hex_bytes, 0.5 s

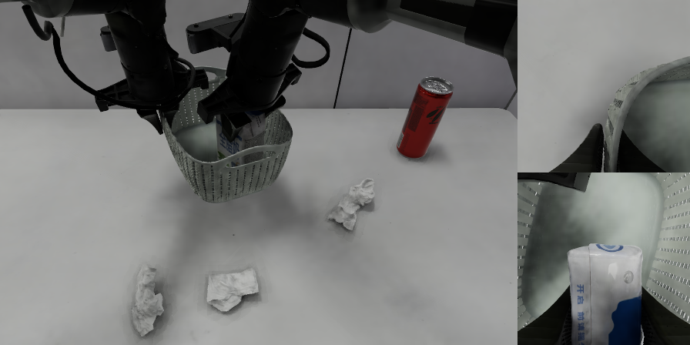R -23 287 390, -24 93 27, 76 1 65, 32. L -141 312 429, -5 97 25, 94 -4 35, 5. Camera 448, 1 70 72, 100 -1 0

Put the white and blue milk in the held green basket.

7FB8058287FD8197ED6FB7ED8177E48108107FAFFF
